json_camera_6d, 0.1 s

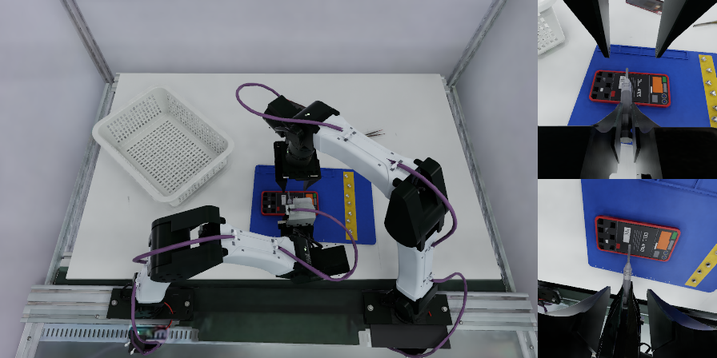R 63 15 914, -7 36 93, 99 -4 9, 52. L 58 88 931, -8 -75 66, 100 -8 3, 14. Camera 946, -1 -48 -88
{"right": {"position": [0.063, 0.015, 0.914], "rotation": [-0.075, -0.933, 0.352, 0.995, -0.044, 0.093], "gripper": 0.052}, "left": {"position": [0.058, 0.088, 0.931], "rotation": [-0.027, -0.661, -0.750, 0.997, -0.077, 0.032], "gripper": 0.014}}

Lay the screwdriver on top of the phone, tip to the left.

{"right": {"position": [0.057, 0.033, 0.925], "rotation": [-0.026, -0.907, 0.420, 0.999, -0.014, 0.032], "gripper": 0.052}, "left": {"position": [0.059, 0.088, 0.931], "rotation": [-0.027, -0.661, -0.750, 0.996, -0.077, 0.032], "gripper": 0.000}}
